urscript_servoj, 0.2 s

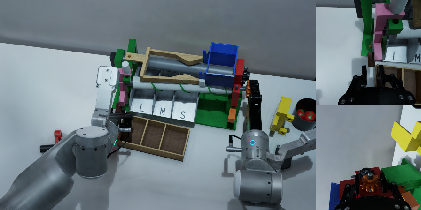R joints 35 21 -42 -79 121 -30 -20, 675 -146 132, 97 5 -23, -23 -7 -97, 38. L joints -44 29 49 -89 -89 35 59, 604 162 75, 71 2 -70, 7 -100 5, 23. Camera 103 -15 1043, 48 8 -87, 15 -99 0
servoj([0.6043, 0.3675, -0.7265, -1.3871, 2.1204, -0.5249, -0.3419]) # right
rq_move(117) # right
servoj([-0.7697, 0.5001, 0.8550, -1.5472, -1.5483, 0.6120, 1.0355]) # left
rq_move(173) # left

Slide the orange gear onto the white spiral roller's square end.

servoj([0.6031, 0.3639, -0.7267, -1.3831, 2.1169, -0.5282, -0.3339]) # right
rq_move(255) # right
rq_move(172) # left
